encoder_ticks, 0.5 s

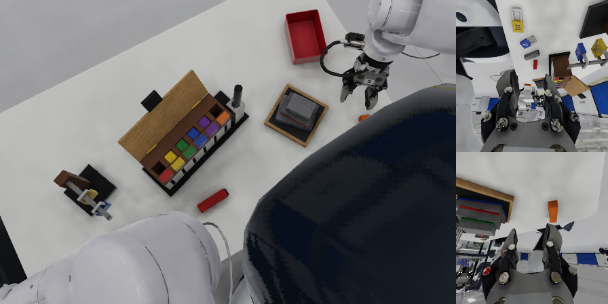R joints 6 -38 -21 -64 49 37 60, 354 -343 90, -27 32 -91, -67 -74 -6, 50. L joints -39 -110 139 -109 175 5 -74, 319 299 201, 1 -39 -92, 100 3 0, 46. Camera 260 71 1023, 16 -10 -98, -54 -84 0
2114,1610,1809,1323,2602,2466,2727,50,1607,791,3631,807,4041,2103,1211,46

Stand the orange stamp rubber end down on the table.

2122,1590,1762,1349,2526,2393,2761,50,1629,780,3660,816,4041,2093,1195,46
